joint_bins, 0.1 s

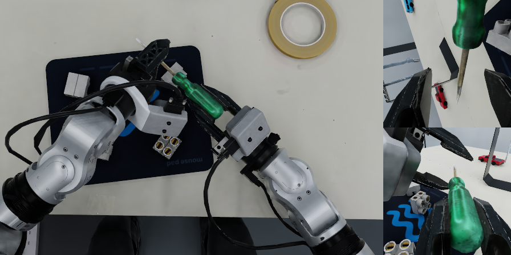R joints -5 -37 26 -20 28 -2 11, 276 -35 94, 70 71 -6, 71 -70 0, 23. L joints -34 38 -36 -24 54 17 -45, 335 25 93, 71 -49 -51, -40 32 -86, 51. Camera 143 4 728, 14 -4 -99, -1 -100 4

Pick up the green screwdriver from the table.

128 128 128 128 128 128 128 0 128 128 128 128 128 128 128 164
